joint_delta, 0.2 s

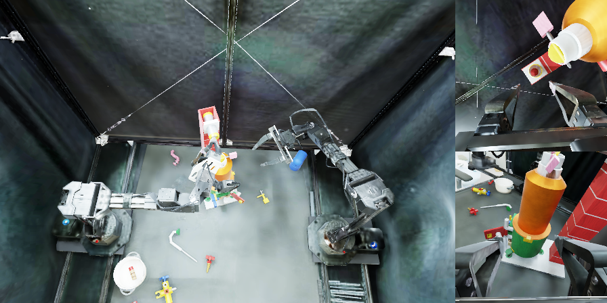R joints -67 6 14 71 84 -123, 257 -135 263, -38 85 -36, 85 47 22, 60. L joints 2 6 -6 77 80 29, 227 53 396, 96 -13 -23, -14 48 -87, 61. Camera -207 7 1226, 44 -2 -90, 4 -100 4

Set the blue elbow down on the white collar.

R501474484397469519502 L499505498496502497499
